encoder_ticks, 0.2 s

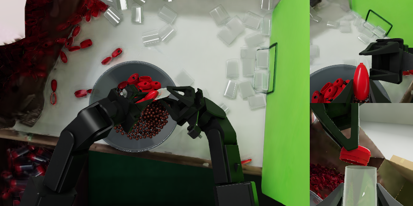R joints -50 5 21 -32 25 23 -64, 647 -52 218, 41 80 45, 56 -61 56, 38. L joints 60 -11 -37 57 60 -26 -57, 634 -2 260, 38 -75 -54, -81 -55 21, 18. Camera 563 -22 1298, 6 0 -100, -2 -100 0
1480,2110,2282,1679,2327,2309,1323,38,2725,1921,1628,2702,2730,1755,1397,18

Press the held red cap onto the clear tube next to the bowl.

1480,2110,2282,1679,2327,2309,1323,31,2722,1926,1626,2691,2727,1747,1407,3
